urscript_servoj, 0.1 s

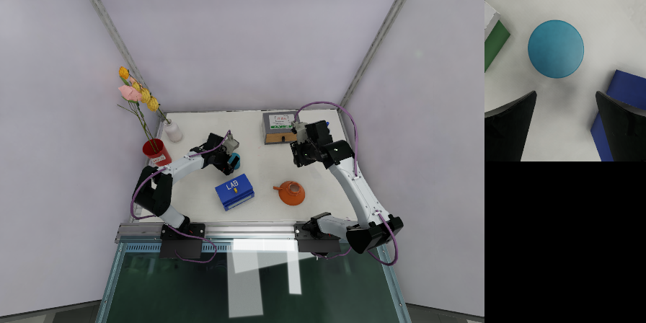R joints 20 68 76 -63 -3 -3, 249 -210 243, 54 24 -81, -40 91 0, 35. L joints -28 92 57 -22 11 12, 311 112 82, 38 -43 -82, -70 -72 5, 87. Camera -170 0 962, 50 3 -87, 0 -100 -3
servoj([0.3450, 1.1817, 1.3296, -1.0952, -0.0447, -0.0554]) # right
rq_move(152) # right
servoj([-0.4916, 1.5973, 0.9915, -0.3851, 0.1948, 0.2130]) # left
rq_move(0) # left

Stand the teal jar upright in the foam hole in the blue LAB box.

servoj([0.3440, 1.1754, 1.3296, -1.0751, -0.0604, -0.0775]) # right
rq_move(151) # right
servoj([-0.4972, 1.5927, 1.0296, -0.3240, 0.1701, 0.2237]) # left
rq_move(1) # left
